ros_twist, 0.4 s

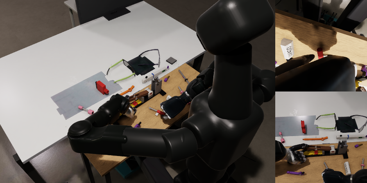R 297 -20 35, 42 1 -91, -32 94 -14, 29, tips -31 84 170, -32 135 177, -33 99 117, -52 101 114, -69 103 109. L 443 96 78, 57 -79 -25, -4 28 -96, 15, tips -7 92 172, -7 131 183, 6 98 122, 25 101 123, 44 103 122. Camera -267 552 1054, 55 -39 -74, -58 -81 0

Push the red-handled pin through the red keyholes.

right_twist: {linear: {x: 0.013, y: -0.005, z: -0.001}, angular: {x: -0.20, y: -0.30, z: 0.20}}
right_gripper: {position: 0.036}
right_thumb: {thumb_x: 0.000, thumb_y: 0.000, thumb_z: 0.000}
right_index: {index_x: 0.000, index_y: 0.000, index_z: 0.000}
right_middle: {middle_x: 0.000, middle_y: 0.000, middle_z: 0.000}
right_ring: {ring_x: 0.000, ring_y: 0.000, ring_z: 0.000}
right_little: {little_x: 0.000, little_y: 0.000, little_z: 0.000}
left_twist: {linear: {x: 0.000, y: 0.000, z: 0.000}, angular: {x: 0.00, y: 0.00, z: 0.00}}
left_gripper: {position: 0.000}
left_thumb: {thumb_x: 0.000, thumb_y: 0.000, thumb_z: 0.000}
left_index: {index_x: 0.000, index_y: 0.000, index_z: 0.000}
left_middle: {middle_x: 0.000, middle_y: 0.000, middle_z: 0.000}
left_ring: {ring_x: 0.000, ring_y: 0.000, ring_z: 0.000}
left_little: {little_x: 0.000, little_y: 0.000, little_z: 0.000}
